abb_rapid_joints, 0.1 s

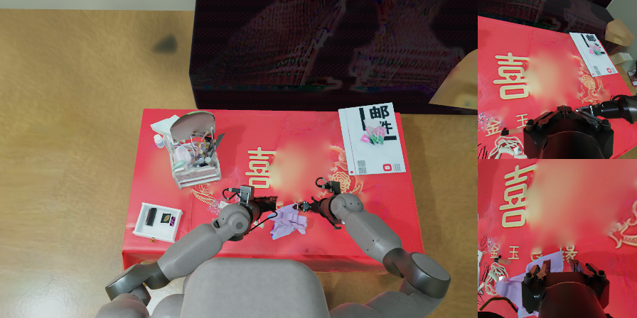R joints -29 43 -40 65 90 -35 -4, 457 -237 21, 22 43 -88, 5 -90 -43, 37. L joints 44 -76 23 -94 -73 32 -38, 452 -137 170, 47 -51 -72, -28 -86 43, 0. Camera 63 -20 1426, 39 2 -92, 3 -100 -1
T_ROB_R: MoveAbsJ [-29.4,42.9,-39.7,65.3,90.0,-35.1,-4.1], vmax, fine, tool0;
T_ROB_R: g_MoveTo 37.4;
T_ROB_L: MoveAbsJ [44.3,-75.9,23.4,-93.6,-72.7,31.6,-38.1], vmax, fine, tool0;
T_ROB_L: g_MoveTo 0.0;

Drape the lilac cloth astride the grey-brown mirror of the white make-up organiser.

T_ROB_R: MoveAbsJ [-26.5,42.6,-45.3,64.8,93.0,-32.7,-4.5], vmax, fine, tool0;
T_ROB_R: g_MoveTo 0.0;
